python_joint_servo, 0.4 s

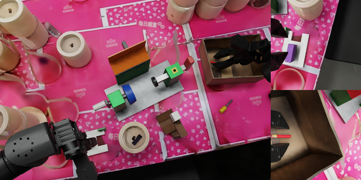R joints -29 -57 37 -60 -14 9 62, 498 -441 36, 24 41 -88, 86 -50 0, 34. L joints -96 69 -112 -137 -15 -9 -79, 258 202 185, -1 -1 -100, -18 98 -1, 33. Camera 213 28 1021, 24 -6 -97, -25 -97 0
right.servo_j([-0.512, -0.988, 0.654, -1.042, -0.246, 0.165, 1.083])
right.gripper.move(0.034)
left.servo_j([-1.681, 1.207, -1.947, -2.390, -0.263, -0.157, -1.373])
left.gripper.move(0.033)

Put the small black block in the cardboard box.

right.servo_j([-0.473, -1.182, 0.585, -1.324, -0.360, 0.340, 1.120])
left.gripper.move(0.034)
